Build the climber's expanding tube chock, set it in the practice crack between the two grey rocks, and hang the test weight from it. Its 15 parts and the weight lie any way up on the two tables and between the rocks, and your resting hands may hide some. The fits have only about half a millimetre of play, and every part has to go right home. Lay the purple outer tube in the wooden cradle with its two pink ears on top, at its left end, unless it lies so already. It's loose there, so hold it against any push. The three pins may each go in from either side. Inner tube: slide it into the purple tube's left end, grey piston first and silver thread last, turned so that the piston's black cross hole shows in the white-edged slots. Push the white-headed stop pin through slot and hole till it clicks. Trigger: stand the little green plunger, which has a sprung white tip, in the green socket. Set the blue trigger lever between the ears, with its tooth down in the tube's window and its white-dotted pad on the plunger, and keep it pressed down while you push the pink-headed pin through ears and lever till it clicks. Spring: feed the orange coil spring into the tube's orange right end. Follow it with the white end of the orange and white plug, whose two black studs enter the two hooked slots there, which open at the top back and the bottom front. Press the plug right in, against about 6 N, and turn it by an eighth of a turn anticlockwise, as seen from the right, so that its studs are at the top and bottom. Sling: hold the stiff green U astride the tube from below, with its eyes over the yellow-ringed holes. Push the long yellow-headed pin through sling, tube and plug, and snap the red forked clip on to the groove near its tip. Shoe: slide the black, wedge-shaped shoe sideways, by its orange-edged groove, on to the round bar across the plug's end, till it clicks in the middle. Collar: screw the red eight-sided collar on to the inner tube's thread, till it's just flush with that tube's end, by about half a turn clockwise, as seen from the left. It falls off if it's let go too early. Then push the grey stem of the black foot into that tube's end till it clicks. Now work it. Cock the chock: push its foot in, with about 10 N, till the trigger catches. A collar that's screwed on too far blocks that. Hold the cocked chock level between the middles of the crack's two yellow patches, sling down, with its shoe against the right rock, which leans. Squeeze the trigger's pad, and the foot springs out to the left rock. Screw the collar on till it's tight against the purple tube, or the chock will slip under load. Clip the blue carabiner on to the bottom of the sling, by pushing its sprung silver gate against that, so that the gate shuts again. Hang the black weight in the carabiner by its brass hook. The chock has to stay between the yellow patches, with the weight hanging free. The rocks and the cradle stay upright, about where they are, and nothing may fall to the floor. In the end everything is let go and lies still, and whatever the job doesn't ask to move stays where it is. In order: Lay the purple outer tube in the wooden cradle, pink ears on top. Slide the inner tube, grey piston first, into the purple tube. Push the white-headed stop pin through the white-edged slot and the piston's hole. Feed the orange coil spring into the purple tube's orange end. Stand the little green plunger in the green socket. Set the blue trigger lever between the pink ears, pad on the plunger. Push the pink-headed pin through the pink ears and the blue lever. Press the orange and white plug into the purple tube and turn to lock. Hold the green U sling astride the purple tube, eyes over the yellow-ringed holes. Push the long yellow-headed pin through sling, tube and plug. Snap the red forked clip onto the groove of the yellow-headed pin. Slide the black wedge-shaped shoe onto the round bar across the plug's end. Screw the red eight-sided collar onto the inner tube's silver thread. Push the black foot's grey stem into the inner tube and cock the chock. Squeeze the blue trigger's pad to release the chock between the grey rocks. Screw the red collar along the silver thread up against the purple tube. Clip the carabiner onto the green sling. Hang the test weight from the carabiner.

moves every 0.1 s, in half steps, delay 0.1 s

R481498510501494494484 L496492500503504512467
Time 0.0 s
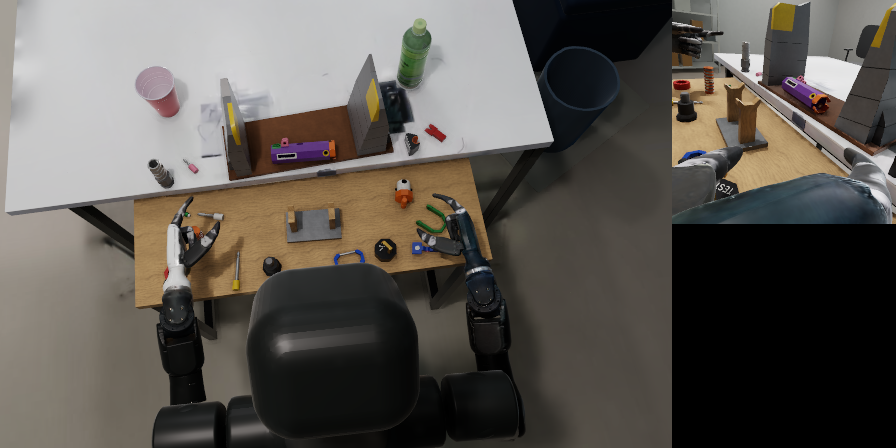C571 R544782350410508543542489590075e575787248 L426771346569483570430511571075e425791240

R458494520501484490484 L492484501506508527467
R426486538501476486493 L488474501510514545486
R409484548500470480500 L488470501511520557500
R395480553498468480500 L494472503513522561500
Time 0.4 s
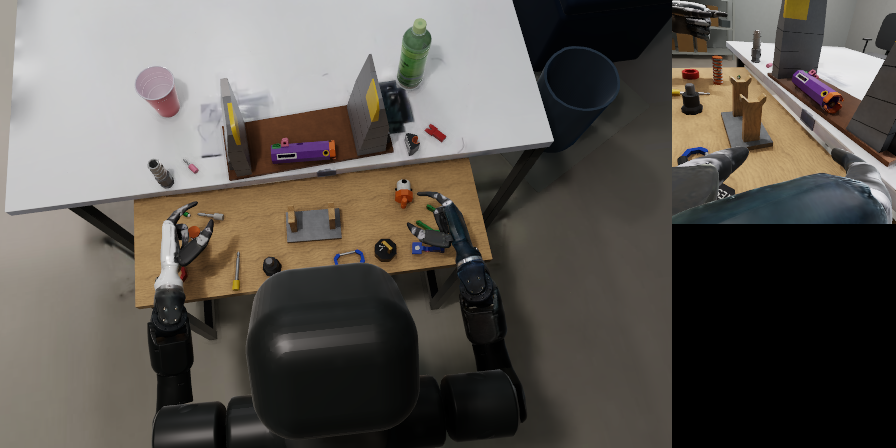C571 R535783354407516533531487594062e575786256 L425768346576495565435493576044e417788240

R397476555496470482500 L497476508513524561500
R391474552495470484500 L505484511511524561500
R385470550495470484500e364504600 L505488512511524561500e433456534
R369466544491472489500e351496597 L507496515511526559500
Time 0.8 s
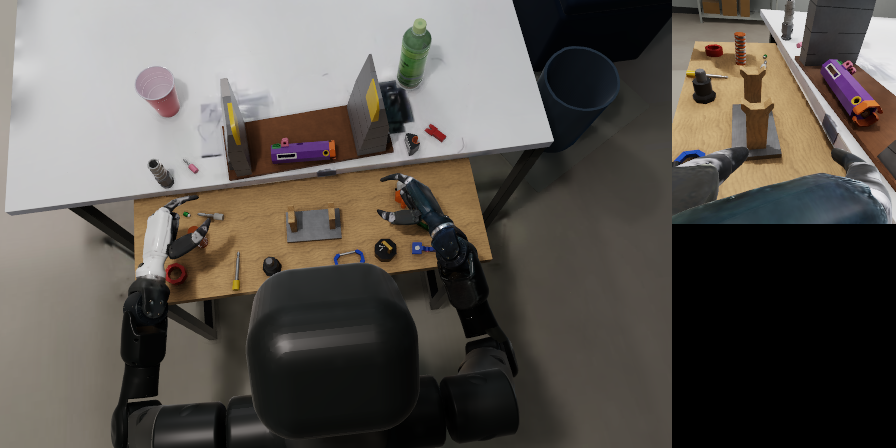C571 R519784363407535513510490599062e570784276 L426764347582525552458463583044e400780243

R352462537491470493500 L502500518511526559500
R356460537495468488500 L496508522509524561500
R368466538498470480500 L490510523511522561500
R379472545502474474500e418440589 L484514525511522559500
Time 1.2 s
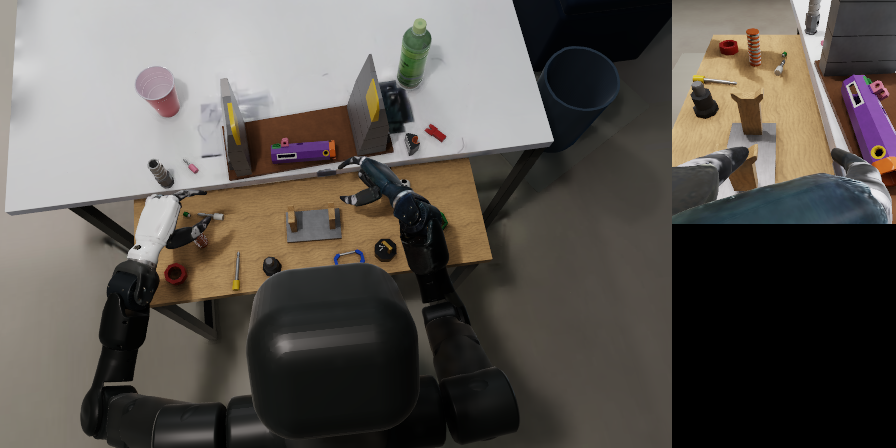C571 R496782370412547494492498600062e549780292 L428765350573555541493447585044e390771250

R383478548505476470500e414434583 L480514526511522557500
R401490555507480466500 L469516529511520555500
R422502563511486463500 L465516531509518555500
R467516575513498463500 L459518534509518555500e456422544
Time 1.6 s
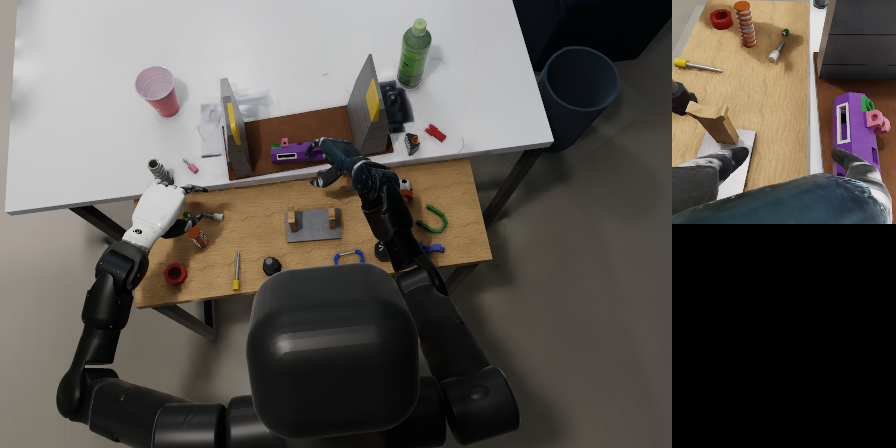C571 R479785380427566485481500598062e537769307 L424770354552578535528446580044e383762258

R495526578513504467500e452440542 L457516536509518553500e458416546
R507524559508506477500e462458525 L445516535507518557500
R499522532503504486500 L446512537507518555500
R493508513503500494500 L448508543507516551500
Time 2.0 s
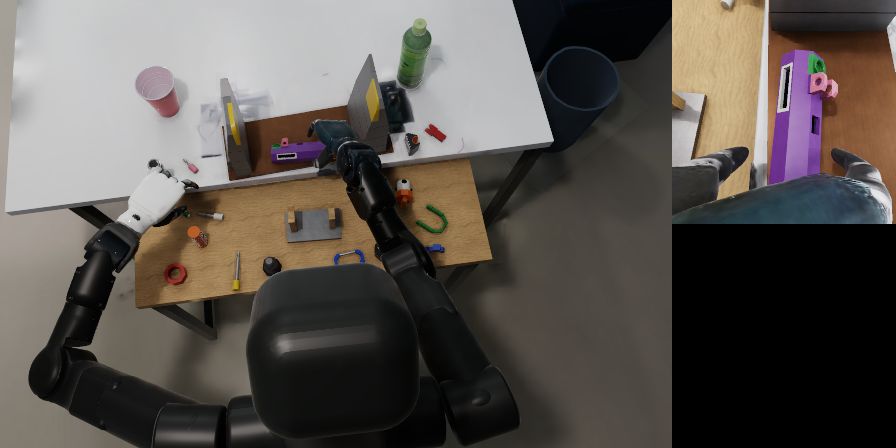C571 R481791394442581494485497599062e530760315 L416776359523591534556459572044e377749266

R492500503 L448504547507514551500e491434551
R492496499 L446500547505516551500e491422555
R492498497 L442496547503518553500
R492498495 L445494553503516551500
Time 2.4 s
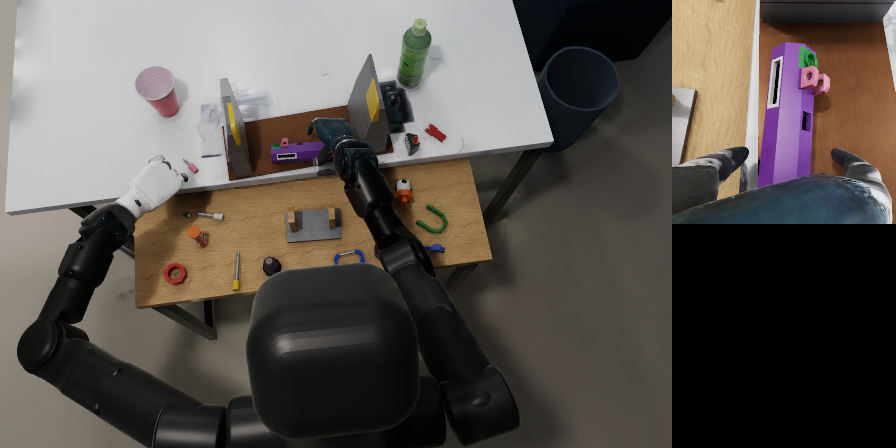C571 R481792395444582494485496599062e529758316 L407781367493593536575481563044e376739276

R492498497e485502493 L453494558506516547500
R494498497e483502492 L466498547505512535500
R489500493 L477506534500508524500
R494502495 L488504517499506512500e510476525
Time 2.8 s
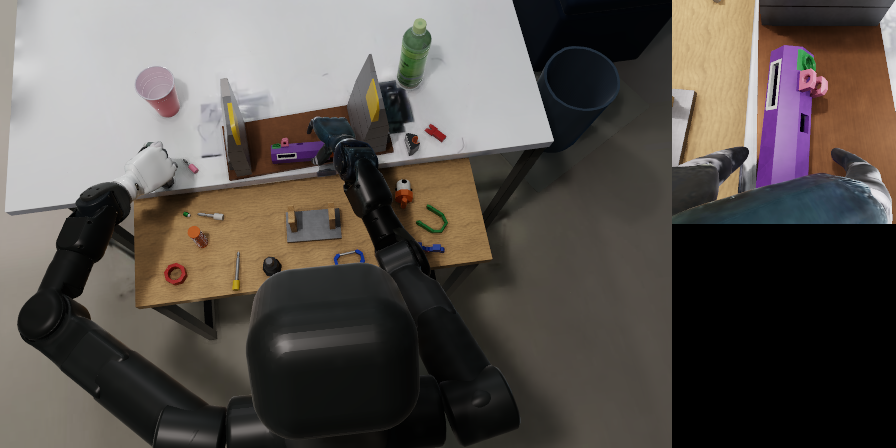C571 R480792395443582495485496599062e527758315 L398782376470587539583503555044e379731285

L495500506e501480510
L498490504
L494492503
L494494501
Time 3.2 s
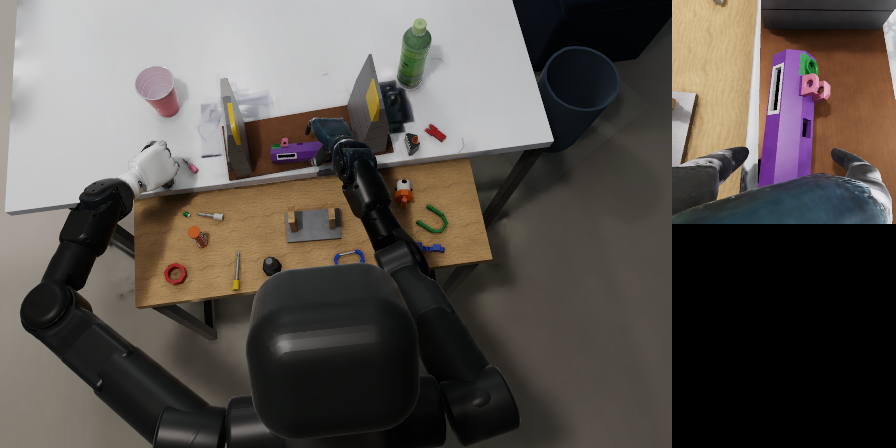C571 R480792395443582494484496599062e527758315 L398784377468586539584507553044e380729288

L496494502
L496496502
hold
hold
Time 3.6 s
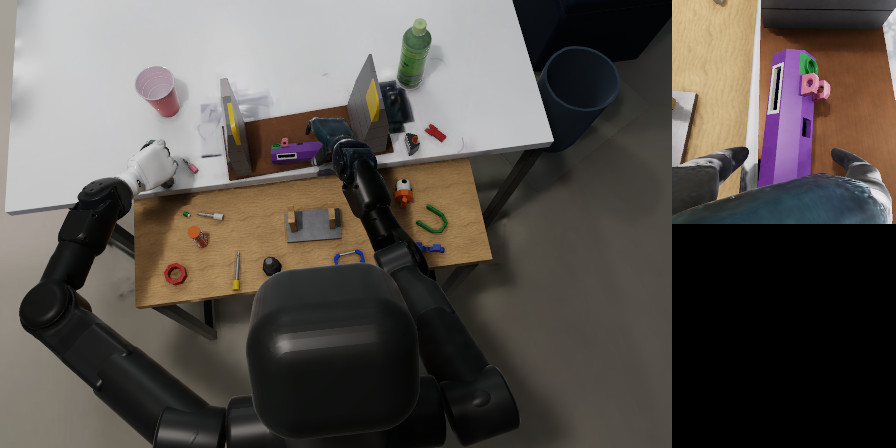C571 R480792395443582494484496599062e526758315 L397783377468586539584507553044e380729288

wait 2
R496508500 L498508502
R494516499 L496516504
R492516497 L498520504500498500500
R494510497 L502516502
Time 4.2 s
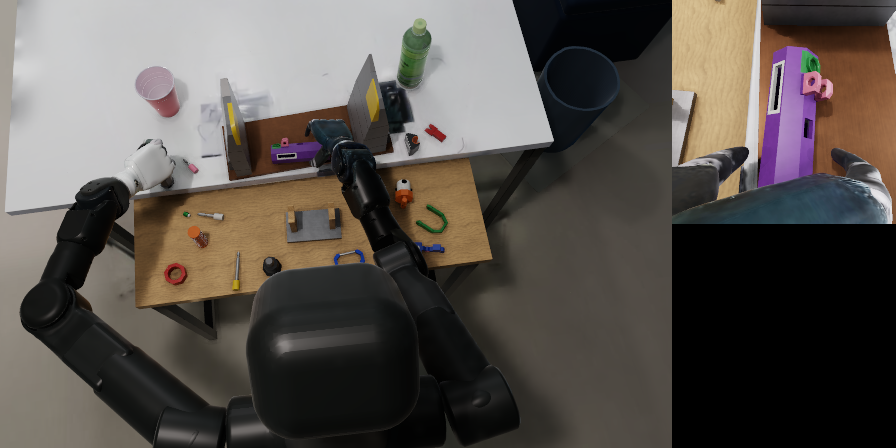C571 R479793395443582494484496599062e526758315 L396783378468586540584506554044e380729288

R494510499 L502516500e503482510
R496514500 L498516502e503478512
R494514499 L494514501
R494512499 L495510506
